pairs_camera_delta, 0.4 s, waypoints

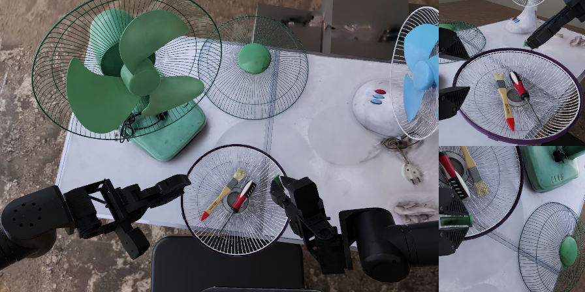R 156 98 873, -24 -37 90, 92 -39 9, 17. L -92 97 836, 70 -22 68, -46 59 66, 39. Camera 993, 0 -22 -98

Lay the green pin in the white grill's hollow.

R: position x=-45 y=+71 z=-11 rotation rx=+0.5 ry=-1.8 rz=-7.0 grip=-17 | L: position x=+0 y=+0 z=+0 rotation rx=+0.0 ry=+0.1 rz=+0.0 grip=+1
